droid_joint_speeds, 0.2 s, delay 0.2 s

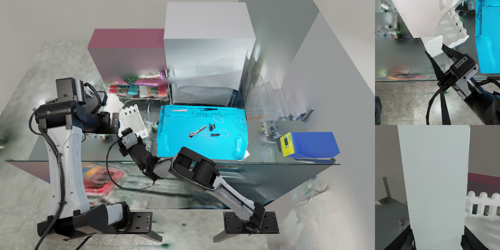R joints 63 143 86 60 24 1, 348 293 104, 77 64 3, 64 -77 -2, 38. L joints 12 76 98 -85 5 11, 269 289 303, 47 0 -88, -2 -100 -1, 98. Camera -104 0 886, 54 0 -84, 0 -100 0

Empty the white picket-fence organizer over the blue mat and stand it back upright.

[0.00, 0.10, 0.03, 0.10, 0.01, -0.02, 1.00, 0.00, 0.00, 0.00, 0.00, 0.00, 0.00, 0.00]
